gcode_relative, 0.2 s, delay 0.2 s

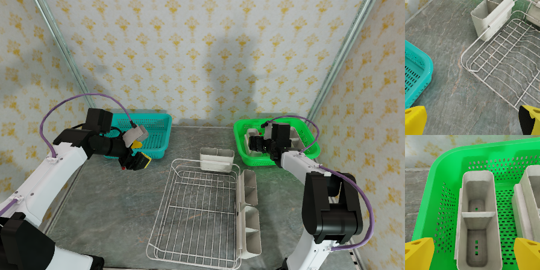R 507 -278 151, 80 13 -58, 8 -99 -11, 69. L 348 184 254, 42 -57 -70, -81 -59 0, 76. Camera -100 -41 810, 70 2 -72, 3 -100 0

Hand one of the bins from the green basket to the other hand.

T1 G91 G1 X8.6 Y0.0 Z-11.3 A0.0 B0.9 C0.0 S68.3
T2 G91 G1 X0.0 Y0.0 Z0.0 A0.0 B0.0 C0.0 S76.8
